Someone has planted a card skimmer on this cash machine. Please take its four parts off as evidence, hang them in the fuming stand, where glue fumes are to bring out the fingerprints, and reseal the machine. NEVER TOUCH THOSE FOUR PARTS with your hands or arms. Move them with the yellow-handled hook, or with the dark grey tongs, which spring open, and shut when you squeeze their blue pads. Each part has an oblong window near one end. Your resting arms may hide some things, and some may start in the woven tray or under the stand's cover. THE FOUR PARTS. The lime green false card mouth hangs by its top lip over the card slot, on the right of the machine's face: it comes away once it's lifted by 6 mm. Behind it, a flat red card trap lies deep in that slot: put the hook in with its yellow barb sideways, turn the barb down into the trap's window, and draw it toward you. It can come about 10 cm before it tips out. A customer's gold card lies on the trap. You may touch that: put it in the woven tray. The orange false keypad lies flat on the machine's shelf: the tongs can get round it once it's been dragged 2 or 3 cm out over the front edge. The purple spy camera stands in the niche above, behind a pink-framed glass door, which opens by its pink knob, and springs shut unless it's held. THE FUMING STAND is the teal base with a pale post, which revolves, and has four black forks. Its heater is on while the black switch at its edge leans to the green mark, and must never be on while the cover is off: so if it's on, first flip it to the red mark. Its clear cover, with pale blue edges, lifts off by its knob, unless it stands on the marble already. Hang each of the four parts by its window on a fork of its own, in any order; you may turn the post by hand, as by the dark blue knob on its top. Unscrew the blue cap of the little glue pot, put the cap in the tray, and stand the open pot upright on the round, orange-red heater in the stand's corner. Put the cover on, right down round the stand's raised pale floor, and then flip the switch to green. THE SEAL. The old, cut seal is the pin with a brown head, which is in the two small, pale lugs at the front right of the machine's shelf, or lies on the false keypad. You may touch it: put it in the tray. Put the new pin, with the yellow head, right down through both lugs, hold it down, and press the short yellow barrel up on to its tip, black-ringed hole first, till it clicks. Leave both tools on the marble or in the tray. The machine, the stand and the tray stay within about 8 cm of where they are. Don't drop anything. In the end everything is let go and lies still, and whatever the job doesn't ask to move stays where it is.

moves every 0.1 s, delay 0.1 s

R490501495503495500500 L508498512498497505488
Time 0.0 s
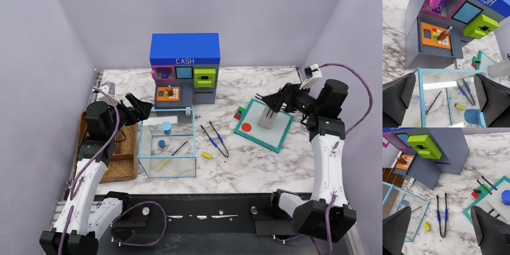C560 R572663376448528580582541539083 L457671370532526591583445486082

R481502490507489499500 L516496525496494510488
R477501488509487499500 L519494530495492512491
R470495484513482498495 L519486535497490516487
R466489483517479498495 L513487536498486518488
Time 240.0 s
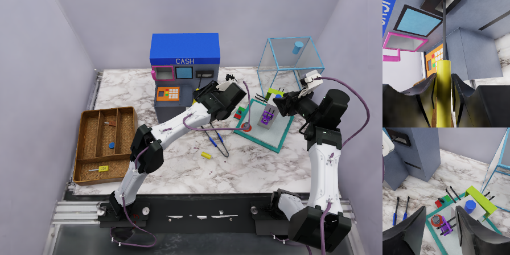C560 R580665378456520588589499545040 L507688396472539588562578486018

L504502486
L505502486
L505502486
L504502486
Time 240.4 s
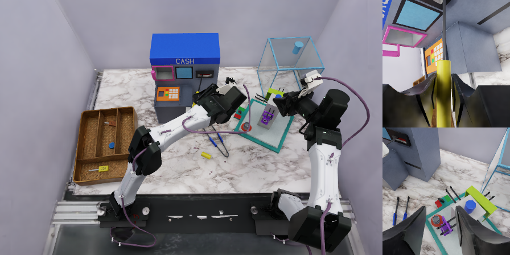C560 R580665378456520588589499545040 L507688392472539588562577485018

L503502486
L503502486
L503501486
L503501486500500499490
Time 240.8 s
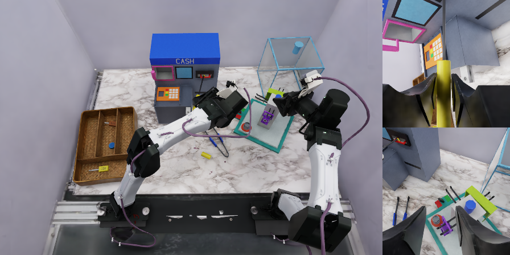C560 R580665378456520588589499545040 L507688388472539588561577485017

L503500486
L503501486
L503501486
L503500487
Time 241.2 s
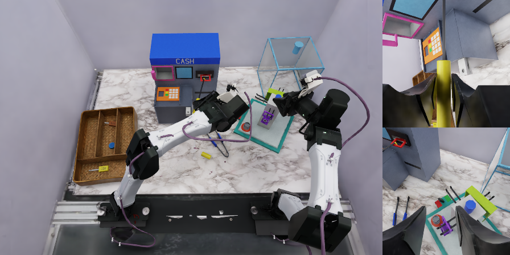C560 R580665378456520588589499545040 L507689384472540587561577484017

L503500487
L502500487
L502500487
L502499488
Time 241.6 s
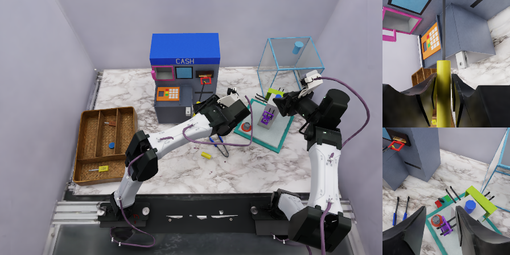C560 R580665378456520588589499545040 L507689380473541587561577483017

L502499490
L502499491
L502498491
L502498492
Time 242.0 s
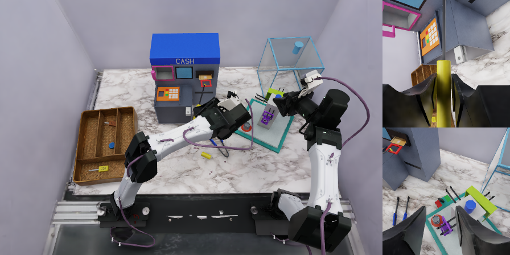C560 R580665378456520588589499545040 L507690377473541587561577483017

L503498494
L502498497
L502497498
L502497499
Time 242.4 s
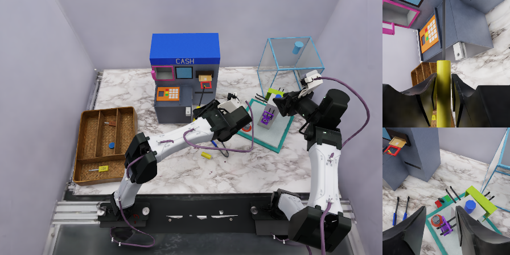C560 R580665378456520588589499545040 L507690375472541587561577483017

L503497499
L503497500
L503497500
L502496500
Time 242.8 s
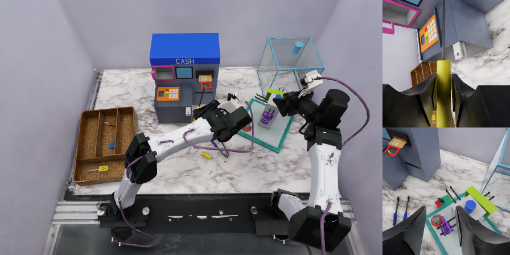C560 R580665378456520588589499545040 L507690375473541587561577483017

L501496501
L500497502
L500496503
L500496503
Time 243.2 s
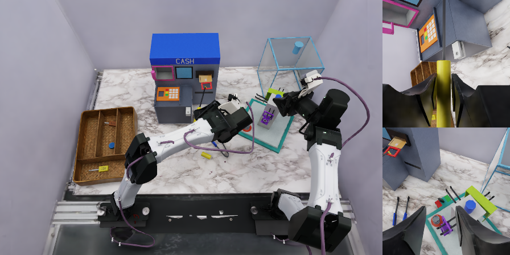C560 R580665378456520588589499545040 L508690374473541587561577483017

L500497502
L500497502
L500497502
L500497502
L500498502
L501498501
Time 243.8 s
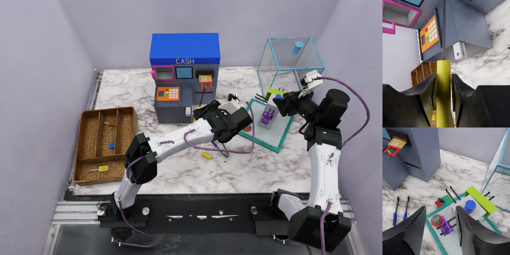C560 R580665378456520588589499545040 L508690375473540587562577484017

L500499501
hold
hold
L500496501
L500492502
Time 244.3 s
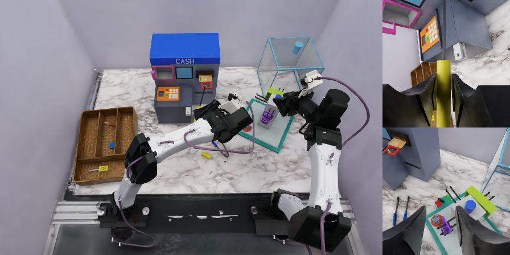C560 R580665378456520588589499545040 L508689375473540588562577484017

L500489503
L499487503
L498490502
L497492501498501503490
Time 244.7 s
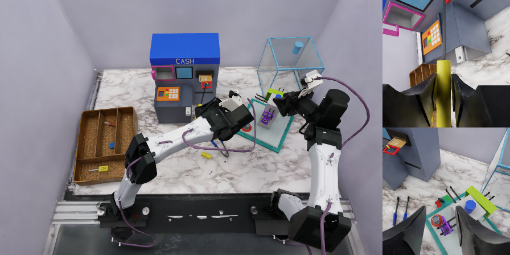C560 R580665378456520588589499545040 L509686376474539588565575486018

L497494500497501504490
L498495499497501504490
L497494499497501504490
L498496499497501505490
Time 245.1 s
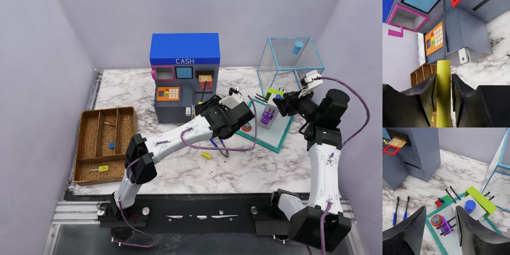C560 R580665378456520588589499545040 L509682375475539589566574486018

L498498499497501505490
L498497499497501505490
L496494499497501505490
L494491498496501505490
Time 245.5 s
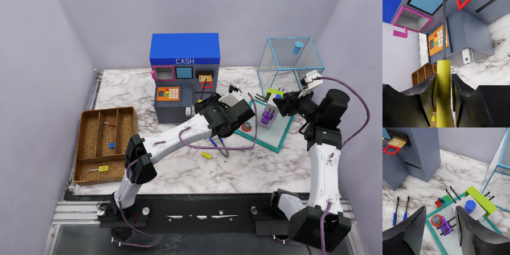C560 R580665378456520588589499545040 L508679375475539589566574487018

L480496497496500505490
L466503496496500505490
L459510496495500505490
L455510499496499502490
